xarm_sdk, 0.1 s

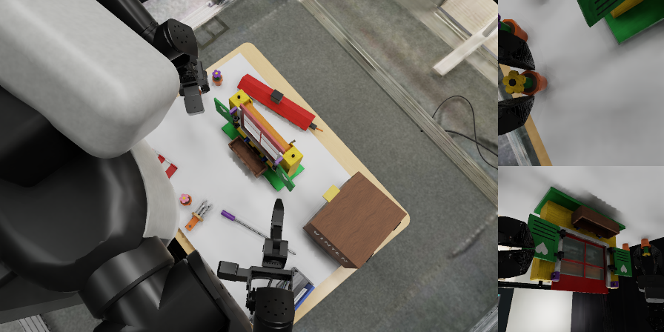R 270 -166 172, 67 66 -34, 24 24 94, 0. L 308 277 40, 4 8 -100, -89 45 0, 35. Camera 117 -236 1142, 15 19 -97, 78 -62 0
right.set_servo_cartesian([269.8, -165.6, 172.1, 109.8, 0.0, 134.8])
right.set_gripper_position(0)
left.set_servo_cartesian([308.4, 277.3, 39.6, 179.7, 5.1, -116.6])
left.set_gripper_position(322)

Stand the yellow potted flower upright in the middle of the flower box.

right.set_servo_cartesian([269.6, -165.8, 172.0, 109.8, 0.0, 134.8])
left.set_servo_cartesian([307.2, 271.6, 72.7, 179.8, 5.1, -118.0])
left.set_gripper_position(258)
